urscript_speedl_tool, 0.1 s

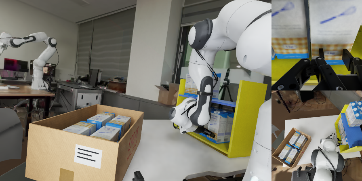R 525 286 908, 87 37 33, 35 1 -94, 39. Camera 359, 1 7 100, 99 -12 0

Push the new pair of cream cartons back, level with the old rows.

speedl(in_tool([0.009, 0.000, 0.024, -0.05, 0.01, 0.01]), a=5)
rq_move(139)
